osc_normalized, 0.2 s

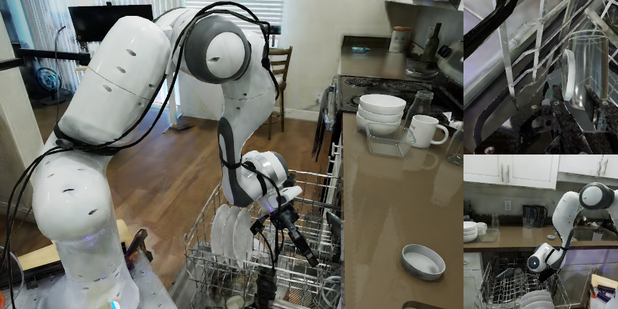R 499 -176 -157, 10 -77 -63, 59 56 -59, 28. Camera -30 -507 493, 52 71 -48, 81 -59 1

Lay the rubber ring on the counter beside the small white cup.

[0.004, -0.022, -0.016, 0.000, 0.000, 0.000, 0.36]
